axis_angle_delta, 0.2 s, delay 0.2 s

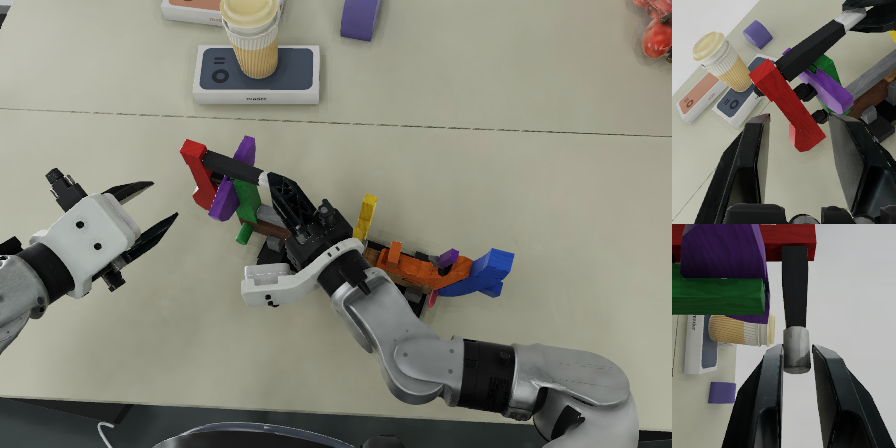R 323 82 177, 71 70 -1, 0 2 100, 13. L 276 185 199, 80 -46 -38, -60 -67 -45, 32. Camera 62 -18 683, 41 6 -91, 14 -99 0

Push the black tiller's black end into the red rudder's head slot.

right position: -1.9 1.2 0.0; rotation: 0.12 -0.12 0.99 1.3; gripper: 1.1
left position: 0.0 0.0 0.0; gripper: 3.2
